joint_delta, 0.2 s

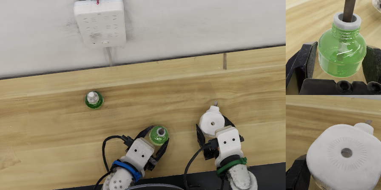R joints 1 -17 11 21 14 -15 10, 255 -161 41, 87 24 -42, 26 -96 -1, 61. L joints -9 3 -26 34 8 -18 -8, 236 -33 35, 69 -60 -40, -66 -75 -2, 43. Camera 105 13 1043, 23 -1 -97, -6 -100 0

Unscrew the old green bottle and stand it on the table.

R504498501501498499500460 L505497493499500497497457
